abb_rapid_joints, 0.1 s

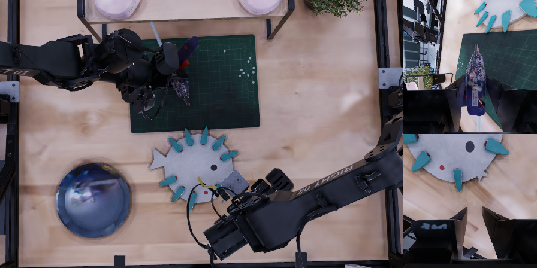R joints 31 126 95 -59 0 81, -218 -106 40, 0 0 -100, 65 -76 0, 26. L joints 12 97 40 14 11 81, 49 47 75, -4 -75 -66, -27 64 -72, 33. Camera -115 -5 844, 6 0 -100, -2 -100 0
T_ROB_R: MoveAbsJ [31.4,125.6,94.8,-59.4,-0.4,81.0], vmax, fine, tool0;
T_ROB_R: g_MoveTo 25.8;
T_ROB_L: MoveAbsJ [12.0,96.9,40.4,13.9,10.5,81.4], vmax, fine, tool0;
T_ROB_L: g_MoveTo 33.0;

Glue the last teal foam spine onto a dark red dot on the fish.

T_ROB_R: MoveAbsJ [36.0,118.7,81.7,-53.2,-0.8,87.5], vmax, fine, tool0;
T_ROB_R: g_MoveTo 27.0;
T_ROB_L: g_MoveTo 0.0;
